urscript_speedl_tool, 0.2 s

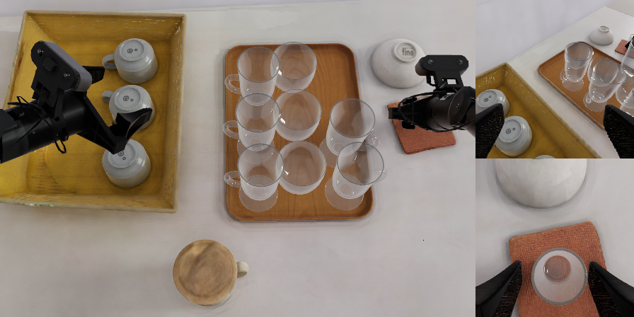R 341 824 448, 0 88 47, 100 0 -1, 61. L -174 614 365, 58 53 62, 73 0 -68, 94. Camera 863, -1 92 40, 100 1 0

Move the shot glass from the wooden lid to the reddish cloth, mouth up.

speedl(in_tool([0.003, -0.002, -0.156, 0.00, 0.00, 0.00]), a=5) # right
rq_move(97) # right
speedl(in_tool([0.000, 0.000, 0.000, 0.00, 0.00, 0.00]), a=5) # left
rq_move(14) # left
